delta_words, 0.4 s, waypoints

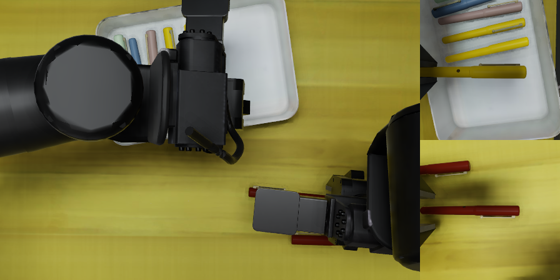R 164 654 -75, 0 100 0, 9 0 100, 31. L -4 612 46, 7 100 -1, 100 -7 -3, 12. Camera 698, -2 100 2, 100 2 0

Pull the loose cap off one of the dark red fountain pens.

R right 0 tipaway 0 open 1 L right 8 up 1 away 12 ccw 6 tipleft 2 close 12
